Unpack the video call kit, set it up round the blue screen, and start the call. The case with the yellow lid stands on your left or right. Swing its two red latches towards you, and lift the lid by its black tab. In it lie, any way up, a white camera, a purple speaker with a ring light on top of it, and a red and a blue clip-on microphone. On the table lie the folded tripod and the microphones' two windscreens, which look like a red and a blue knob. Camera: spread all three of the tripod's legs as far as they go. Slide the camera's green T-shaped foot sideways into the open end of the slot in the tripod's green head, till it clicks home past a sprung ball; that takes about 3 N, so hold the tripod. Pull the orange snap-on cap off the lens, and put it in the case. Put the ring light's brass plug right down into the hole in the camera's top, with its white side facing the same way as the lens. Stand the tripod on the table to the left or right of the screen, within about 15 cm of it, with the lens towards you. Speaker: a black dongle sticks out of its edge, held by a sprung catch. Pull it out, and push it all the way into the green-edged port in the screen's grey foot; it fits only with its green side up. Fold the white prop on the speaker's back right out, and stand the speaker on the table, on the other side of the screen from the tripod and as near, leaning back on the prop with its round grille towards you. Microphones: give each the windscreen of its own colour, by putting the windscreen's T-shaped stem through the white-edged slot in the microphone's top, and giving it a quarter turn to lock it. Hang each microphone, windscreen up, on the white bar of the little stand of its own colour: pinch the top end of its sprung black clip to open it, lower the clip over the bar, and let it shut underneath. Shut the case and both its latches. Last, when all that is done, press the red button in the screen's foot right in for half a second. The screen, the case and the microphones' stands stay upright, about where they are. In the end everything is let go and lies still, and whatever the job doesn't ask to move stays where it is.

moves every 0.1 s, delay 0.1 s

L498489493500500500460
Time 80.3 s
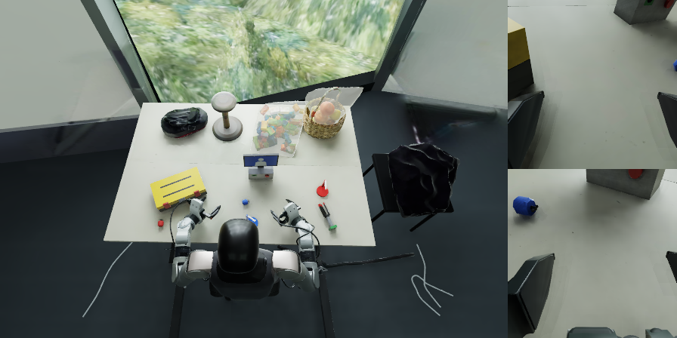C562 R529790358445535576581501558084e553769276 L455792363555530578583481448083e434772281

L495477486500499500460
L490457478499498501460
L486444474499497502460
L479437477495493504463
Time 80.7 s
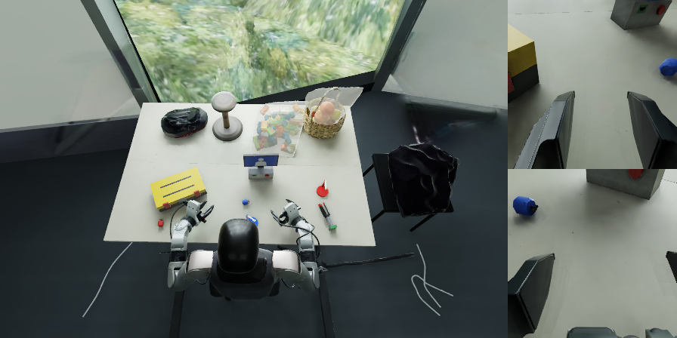C562 R529790358445535576581501558084e553769276 L452784357554532578584481450029e430770277

L474437482492488506480
L467463507485480511500
L463491527479473514500
L465522542477472514500
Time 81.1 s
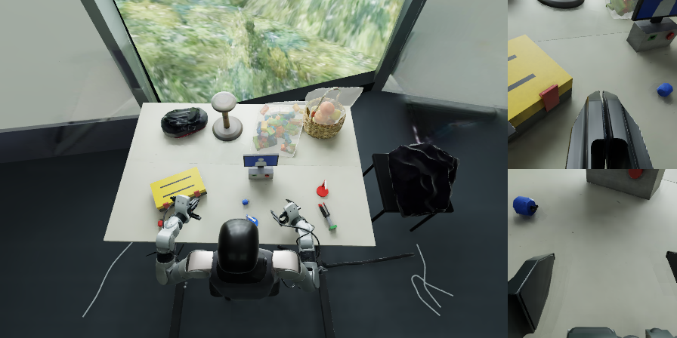C562 R529790358445535576581501558084e553769276 L442763358535542584594487467000e423763283

L472543543475476513500e500483548
L479547537480481511500e498484527
L485539532486485507500
L492523518493492503500
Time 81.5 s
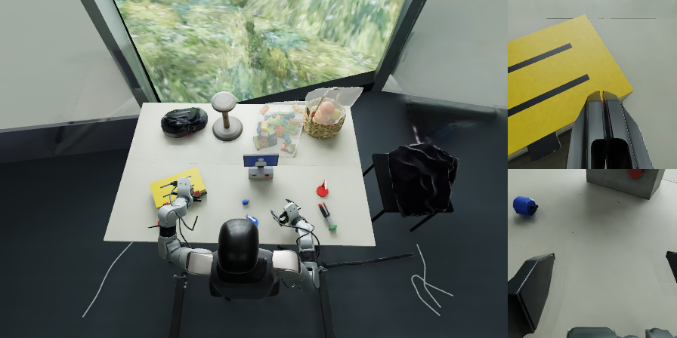C562 R529790358445535576581501558084e553769276 L435774373506565576600496495000e423758302

L491509509497495503500
L494502502500498502500
L494497502
L495496502
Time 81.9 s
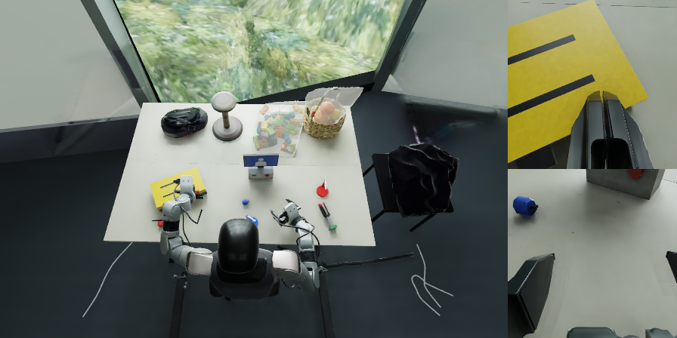C562 R529790358445535576581501558084e553769276 L434779375502568573600498499000e424758305

L496496502
L496497502
L497497501
L498498501
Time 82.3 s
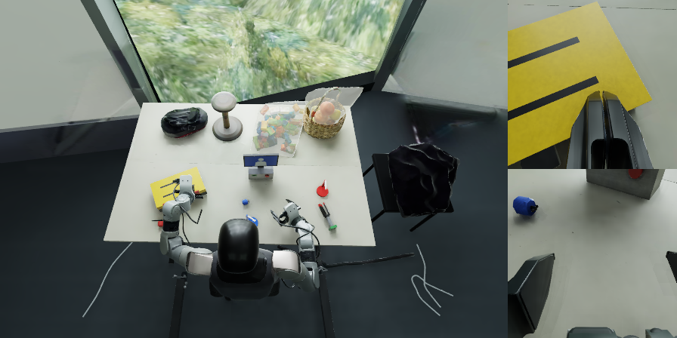C562 R529790358445535576581501558084e553769276 L433778376500568573600499500000e424758305

hold
hold
hold
L502511503
L503523506
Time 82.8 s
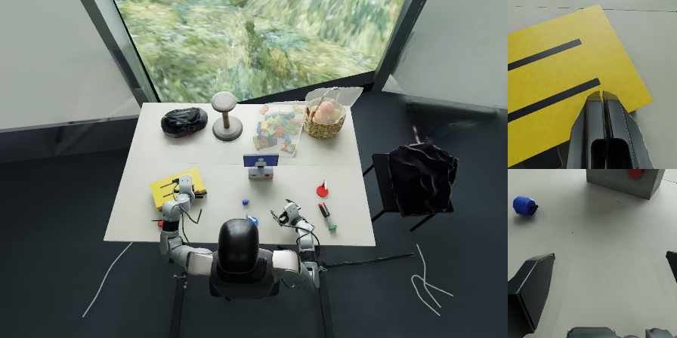C562 R529790358445535576581501558084e553769276 L433778376500567574600499500000e424758305

L508520494
L512512479
L516505470
L518505468e499510475
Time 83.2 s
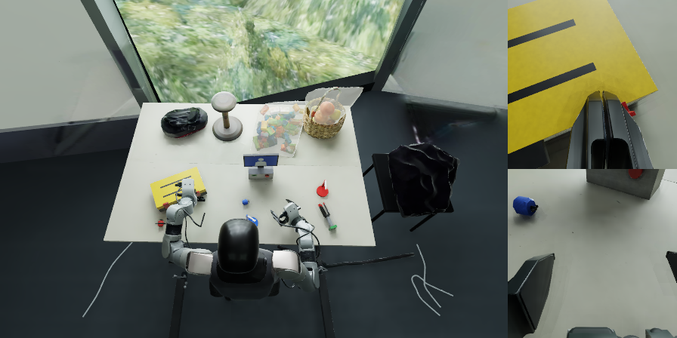C562 R529790358445535576581501558084e553769276 L434784373499567574600500502000e425762301

L517510473e499508475
L516513477
L512510487
L507505494
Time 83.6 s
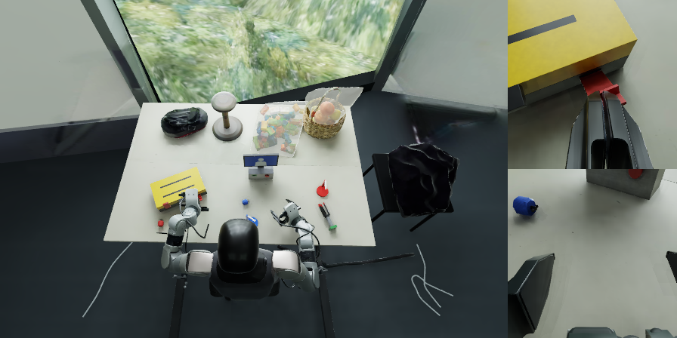C562 R529790358445535576581501558084e553769276 L439787364500567574600499501000e425764293

L493491496497501500500
L482481492495501500500
L462481490491501498500
L447488490488500497500
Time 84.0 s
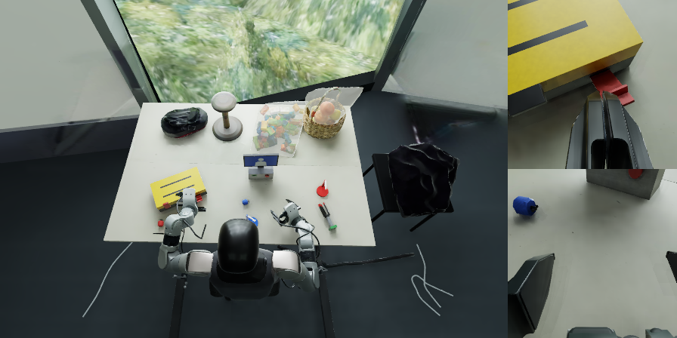C562 R529790358445535576581501558084e553769276 L434782363499569573600502500000e422760293

L436493492487500497500e474449494
L431495492487499498500e479444496
L437503495489498498500
L446513497490498497500
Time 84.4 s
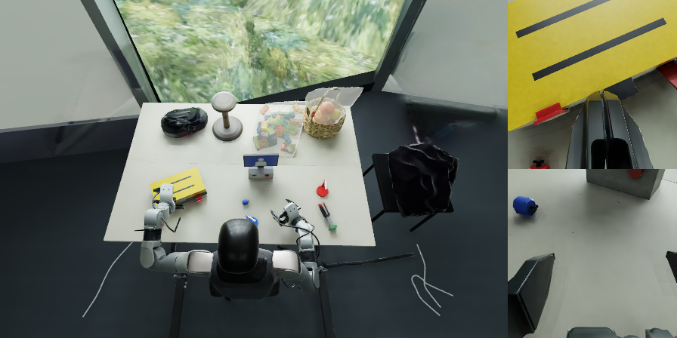C562 R529790358445535576581501558084e553769276 L412777361500578562600501499000e414744292

L468518492493498498500
L485522484495498501500
L504518475
L513507475
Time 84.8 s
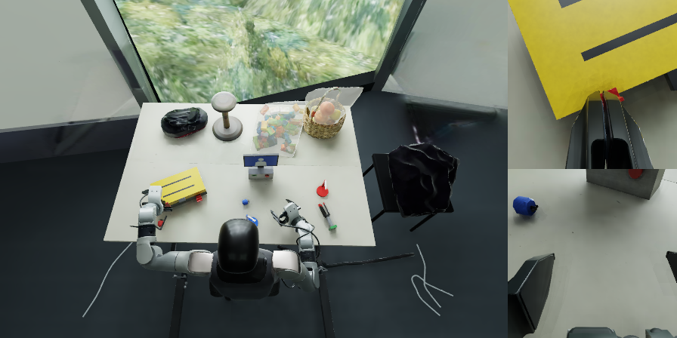C562 R529790358445535576581501558084e553769276 L402784357500583555600500501000e413739291

L515506476
L514507481503500499500
L507503491
L503499497
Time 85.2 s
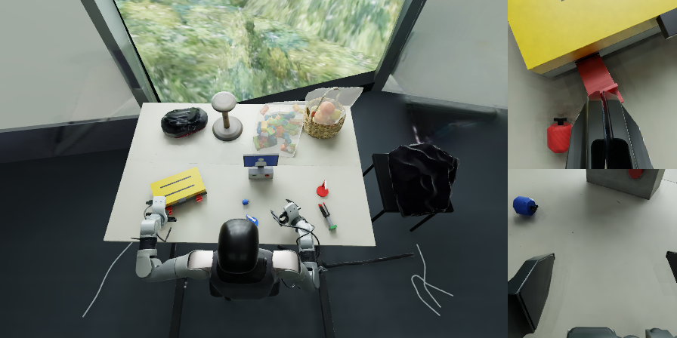C562 R529790358445535576581501558084e553769276 L407788348500583556600499501000e413743282

L500489498
L501481494
L506484496506495500500
L512490502513491502500
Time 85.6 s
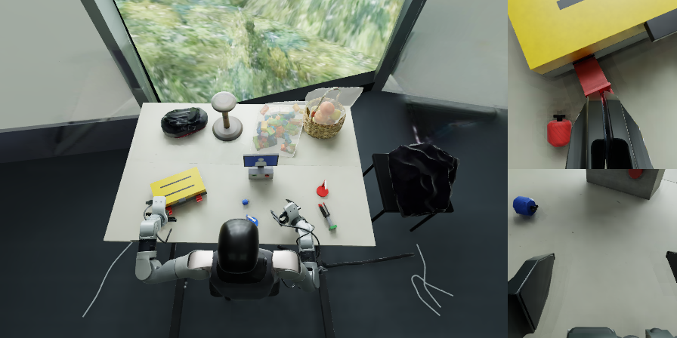C562 R529790358445535576581501558084e553769276 L407784348499582558600500501000e414744280

L521498508524486504500
L525501511530482508500
L528507514535480510500
L526512514536479512500
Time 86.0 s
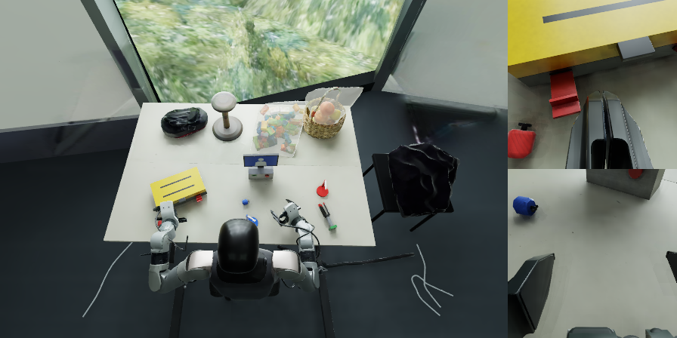C562 R529790358445535576581501558084e553769276 L415785351485562577598499520000e423760273

L523515511530483511500
L522515509525488511500
L514511504513494508500
L510507501505499504500
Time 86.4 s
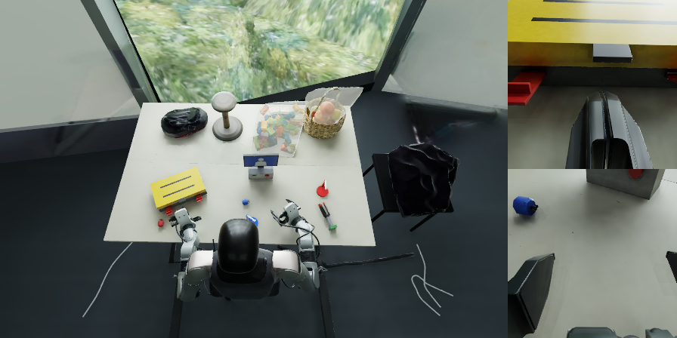C562 R529790358445535576581501558084e553769276 L422791355462530587591498541000e440773268

L506501499
L505503498
L505503498
L505503498
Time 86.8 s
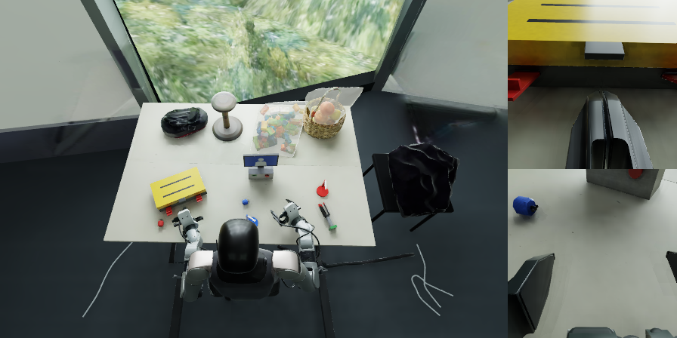C562 R529790358445535576581501558084e553769276 L423791356460526588591499541000e443774268

L504503498
L502502498
L501501499
hold
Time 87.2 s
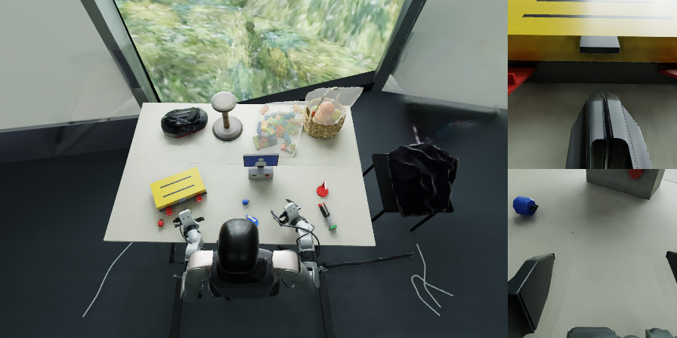C562 R529790358445535576581501558084e553769276 L424792355461527588591499540000e443774268

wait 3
L495499510
L490499520
L487490522
L487482517497499499500
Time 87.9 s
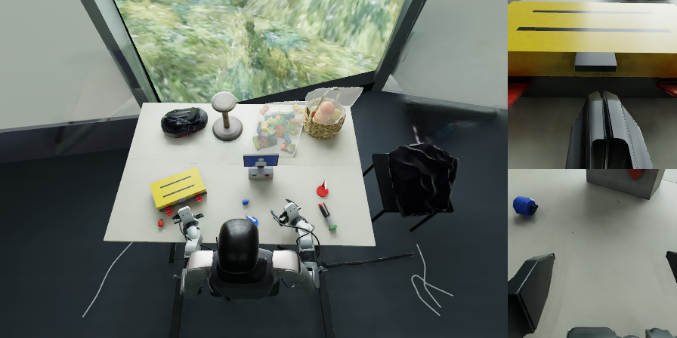C562 R529790358445535576581501558084e553769276 L422790360461525589592500540000e441775272

L490467513496500498500
L492456513497500498500
L492454516496500497500
L491456519496500497500
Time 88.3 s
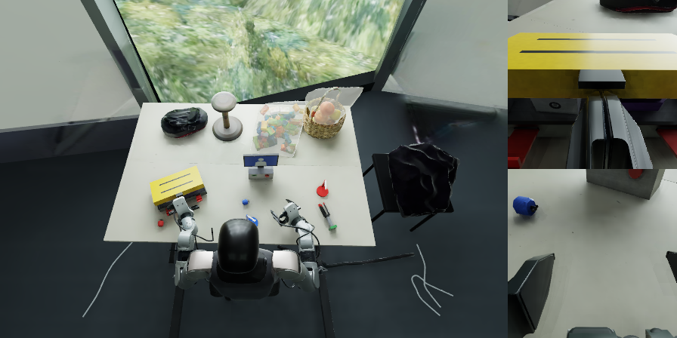C562 R529790358445535576581501558084e553769276 L419778365461529588591500540000e436773281

L488462523495500497500
L485467526494500497500
L482475531493500497500
L480480535493500496500
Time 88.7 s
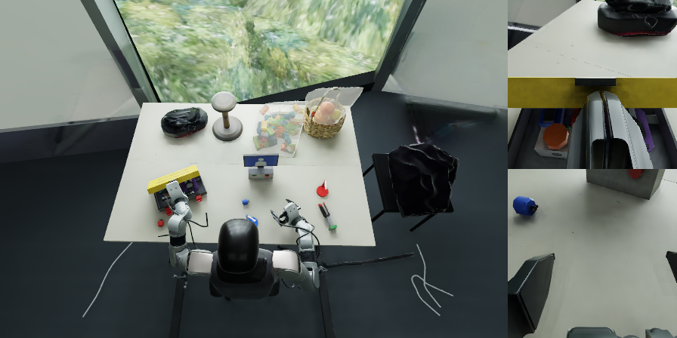C562 R529790358445535576581501558084e553769276 L416762375462532587592500540000e430768298

L479487537494499496500
L480492539494500496500
L479497537494499498500
L479499535495499498500
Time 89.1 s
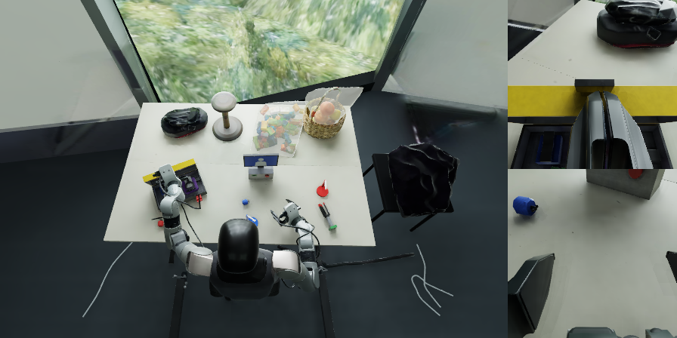C562 R529790358445535576581501558084e553769276 L410756389464538585592500539000e428757311

L481502531496498498500
L481503529497498499500
L486501518
L489499507
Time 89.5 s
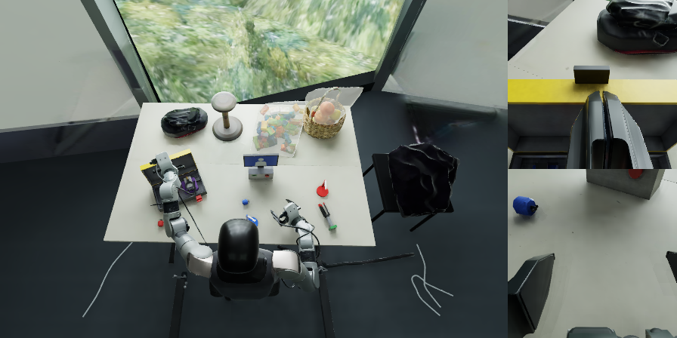C562 R529790358445535576581501558084e553769276 L405758400464543583592500540000e429748319

L500490490
L507479479
L514486473502501498500
L516497473502501497500
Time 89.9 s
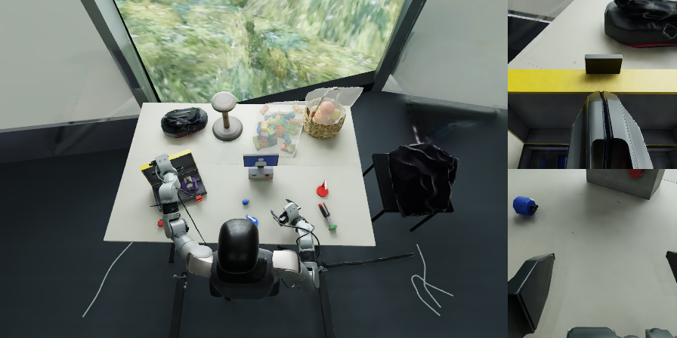C562 R529790358445535576581501558084e553769276 L405759396462545581591503541000e428750317

L518512466500501497500
L522520459499501496500
L524522454499501496500
L524522453499500497500
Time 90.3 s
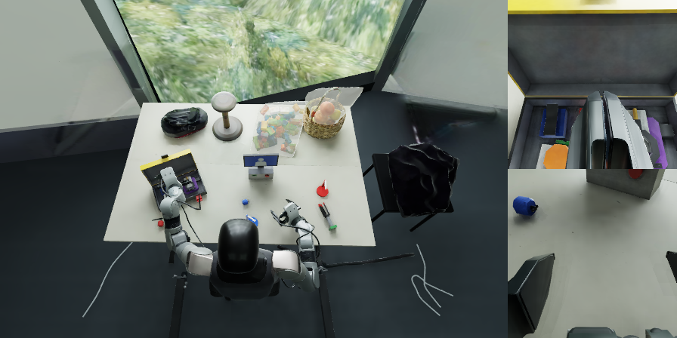C562 R529790358445535576581501558084e553769276 L411768382464551578591502541000e429761308

L523523453499500498500
L523525454498501498500
L519519463499501498500
L516514472500501498500
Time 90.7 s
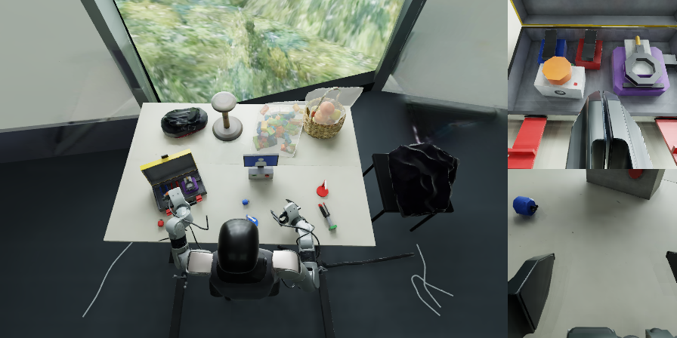C562 R529790358445535576581501558084e553769276 L419781363465557575591501541000e434772294

L510505487e500502480
L505499497e496498490
L504496503
L503498502
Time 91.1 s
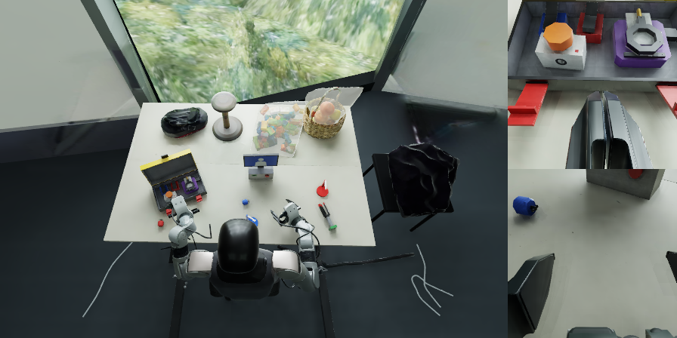C562 R529790358445535576581501558084e553769276 L422783357466557575591500542000e435774286

L501499501
hold
hold
hold
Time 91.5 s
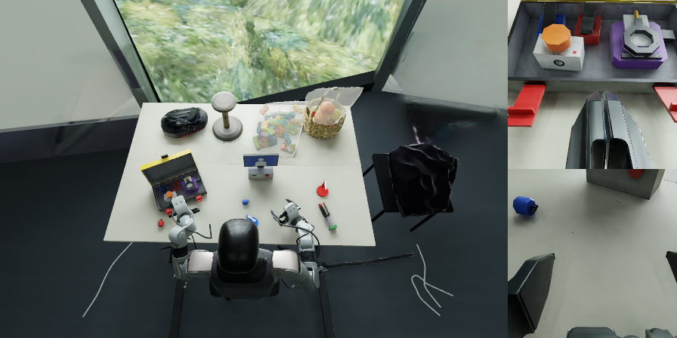C562 R529790358445535576581501558084e553769276 L422783358466556575591500541000e435773286

hold
hold
hold
R515496496494502497460
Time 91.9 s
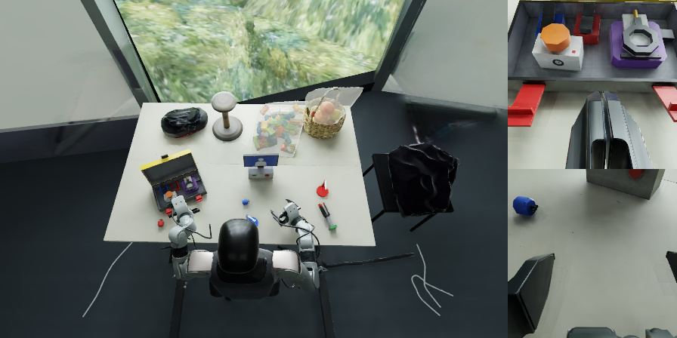C562 R529790358445535576581501558084e554769276 L422783358466557575591500541000e435773286

R530492492487504493460
R553488485477507489463
R567487480471510486483
R576490477467512485494
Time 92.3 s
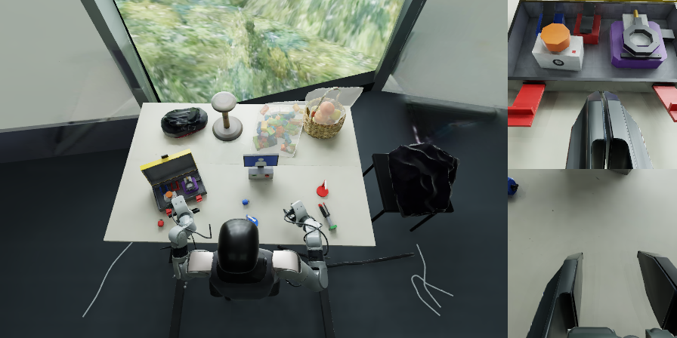C562 R542788354455555570584501554037e561762277 L422783358466557575591500541000e435773286

R578492476467513485500
R581499476467514485500
R582503475467515484500
R569508479472513486500
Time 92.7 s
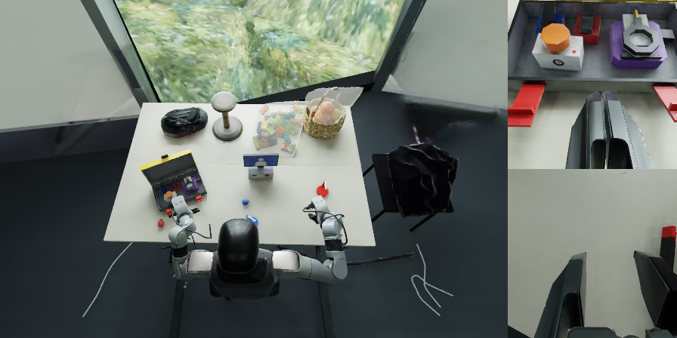C562 R569786346476586546590502543034e572746284 L422783358466557575591500541000e435773286

R559510481476512488500
R536509486486507493500
R521505490493504496500
R510501495498502498500
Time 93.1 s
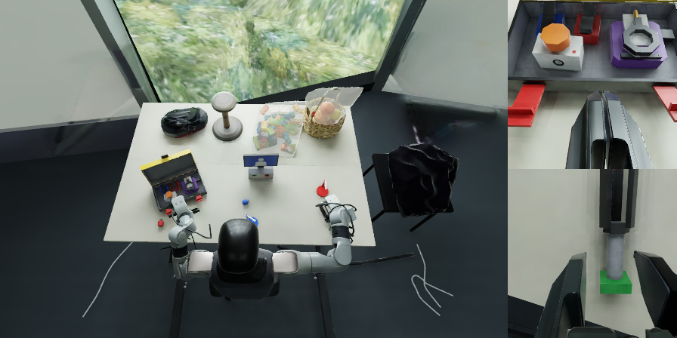C562 R584789340490596524594502534034e574737291 L422783358466557575591500541000e435773286

R507496501
R507495502501502498500
R507494502501502498500
R505495502
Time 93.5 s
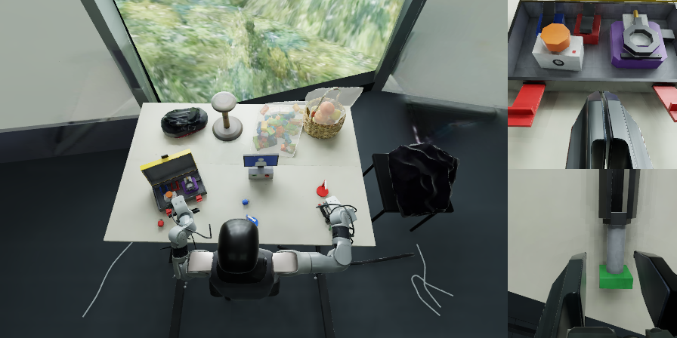C562 R585789340490597523594501534034e574737291 L422783358466557575591500541000e435773286

R503497501
R502499501
hold
hold
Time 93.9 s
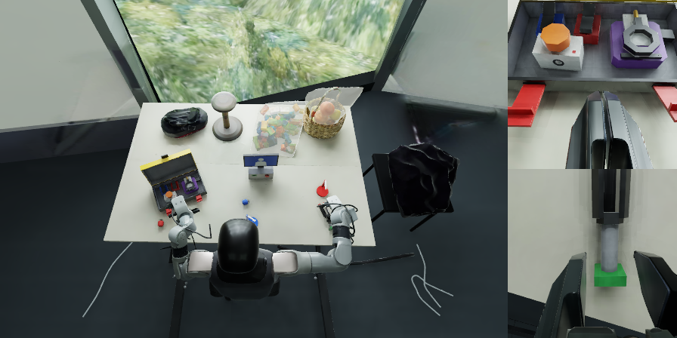C562 R586788340491597524595500533034e574736291 L422783358466557575591500541000e435773286

hold
hold
R499511503
R499522506499501499500
R499528507
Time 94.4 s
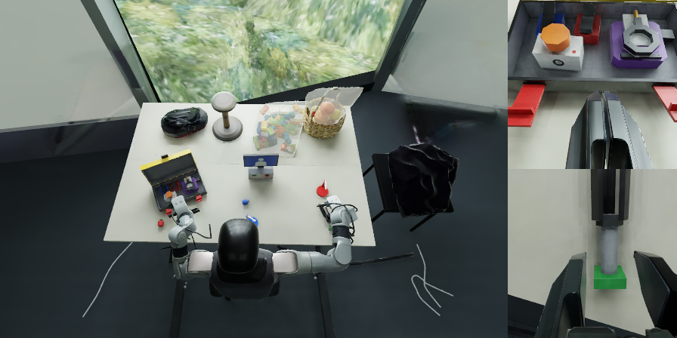C562 R586790341491597524595501532034e574737292 L422783358466557575591500541000e435773286

R500528505
R501518502
R501508501
R500503500
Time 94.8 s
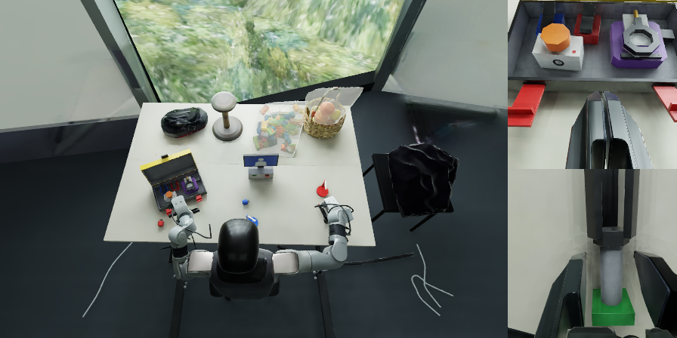C562 R586797342492597523595500531034e572742294 L422783358466557575591500541000e435773286

R499502500
R499502500
R499501500
R499501500
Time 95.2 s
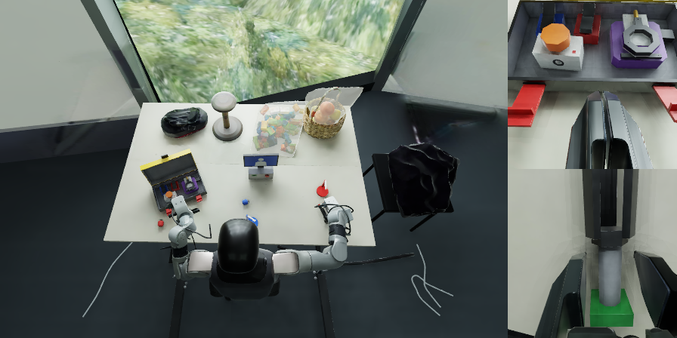C562 R586798342493597523595500531034e572742294 L422783358466557575591500541000e435773286

hold
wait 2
R500500500500500500466
R500500500500500500466
R500500500500500500480
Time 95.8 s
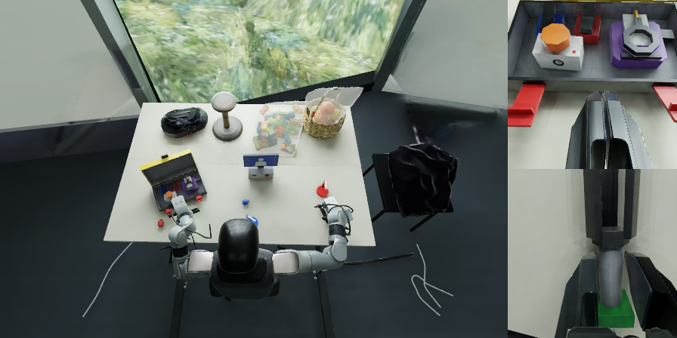C562 R586798342493597523595500531018e572742294 L422783358466557575591500541000e435773286

R500500500500500500485
R500500500500500500485
R500500500500500500485
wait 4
R500492500
R500485500
R499474500
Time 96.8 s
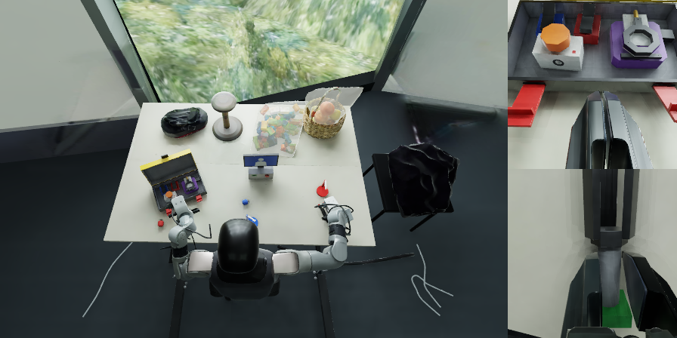C562 R586797342493597522595499531016e573742294 L422783358466557575591500541000e435773286

R499467501
R498476502
R497489501
R498497501
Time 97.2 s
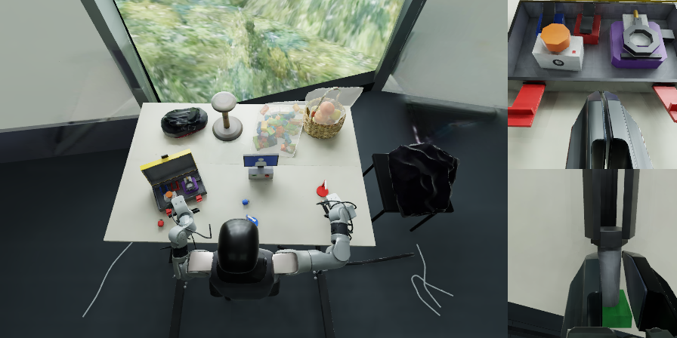C562 R587789342494597522595498532016e574737294 L422783358466557575591500541000e435773286

R499497501
R500497501
R500497501
R500498501
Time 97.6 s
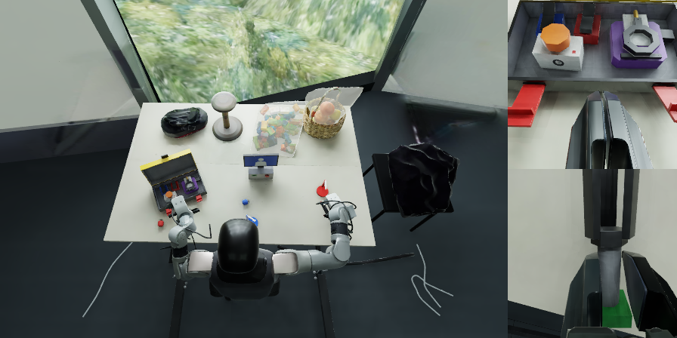C562 R586789342494597522595499532016e574737294 L422783358466557575591500541000e435773286

hold
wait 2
R486496507506491498490 L517496503502510498500
R472493513512483497490 L533493505504520497500
R448487525522469495490 L559487507507535494500
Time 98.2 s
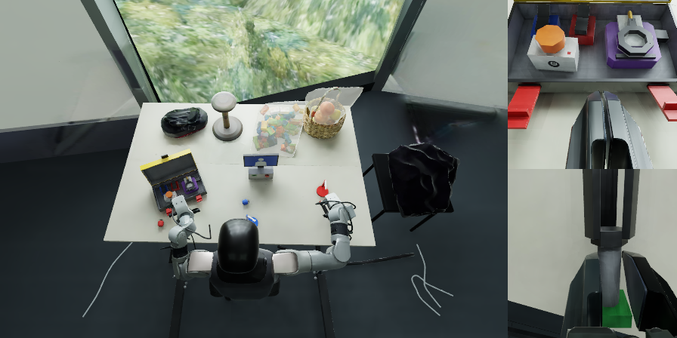C562 R584788343493597525593497536016e574737293 L424782358472556578593498536000e434773286

R432480536529461494490 L576484507509544492500
R422477539533456494490 L584481508510549491500
R421476538534455493490 L584482507511549491500
R423478536534455492490 L584482506510549491500
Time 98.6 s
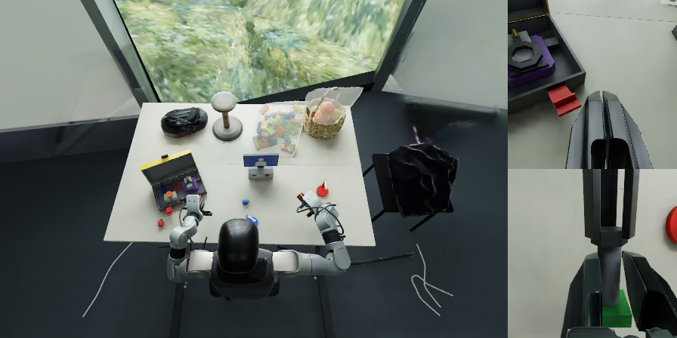C562 R562783354482586549569475568016e573741289 L450776361521547586598487483000e430770286

R422480534533455492490 L583483506510549490500
R421482532532455492490 L582484505510549491500
R421484529531455492490 L580487505509548491500
R435490523525462493490 L566492503507540494500
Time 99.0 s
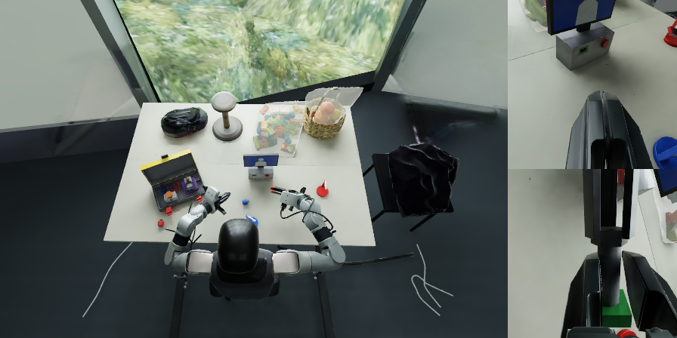C562 R535774368458564565525440576016e571746295 L480767363573529561567483428000e428766297

R448495516520469493490 L552496502505533495500
R471501507511482496490 L528501500502518498500
R486502501505491498490 L511502501501507499500
R494501498501497500490 L502502500
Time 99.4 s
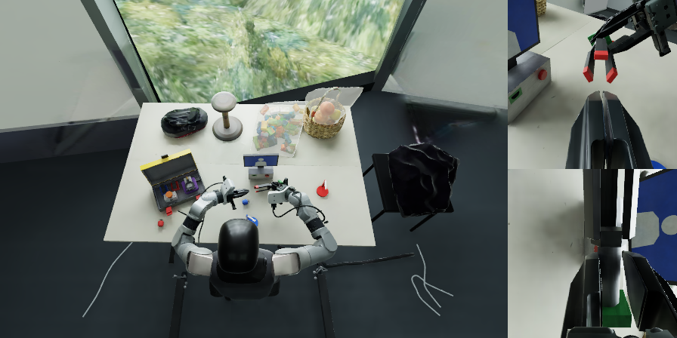C562 R520771374442554561497424565016e567750303 L497765364592522533537484408000e433764310

R494499499 L501498501
R494498499 L501498501
R494498499 L501498501
R495498499 L500498501
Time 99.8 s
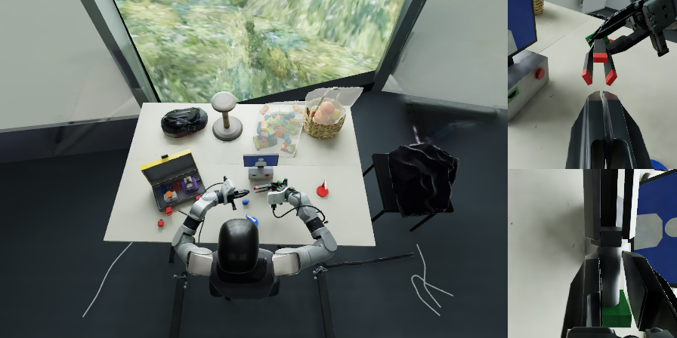C562 R520772374442554561496424565016e567750303 L497766364592522532536484408000e433764310

R497498500
R498499500
hold
hold
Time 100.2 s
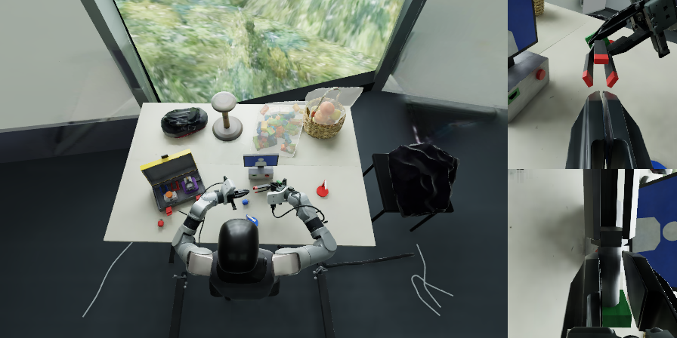C562 R519771374441553560496423564016e567750303 L497766364592521533536484408000e434764310

hold
L511501504
L521503508501501500500
L526507512
L525510514500501501500
L518515518
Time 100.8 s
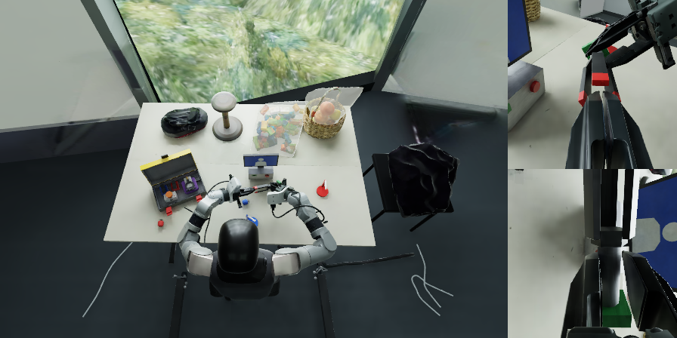C562 R519771374441553561496423564016e567750303 L504766366593520531535485407000e438764314

L512519522
L508523524
L508523524
L504516516
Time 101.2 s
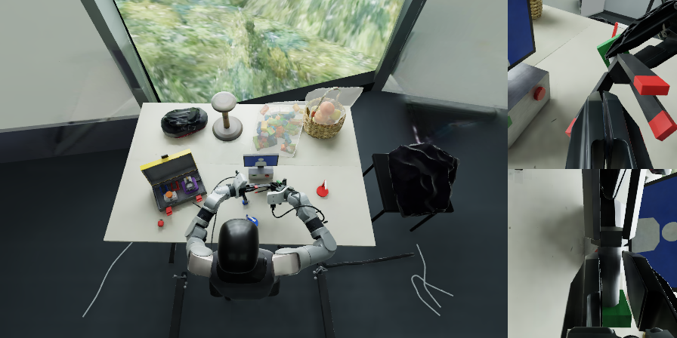C562 R519771374441553561496423564016e567750303 L509771374593520531534485407000e445764318

L501509507
R498499499 L494494488
R497498499 L491481473
R499499500 L503483464
